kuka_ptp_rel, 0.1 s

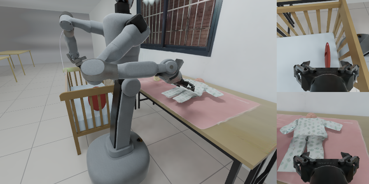R joints -120 74 70 134 20 -33 -37, 301 -341 149, 79 21 -58, 24 -97 -3, 102. L joints 169 -87 -77 -95 -26 -18 49, -216 497 50, 41 -4 -91, -9 -100 0, 102. Camera -343 -915 451, 41 83 -38, 90 -44 0

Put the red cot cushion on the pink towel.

L: PTP_REL {A1 -0.51, A2 0.23, A3 0.50, A4 -0.07, A5 0.57, A6 0.52, A7 -0.45}
L: GRIP(75.9)
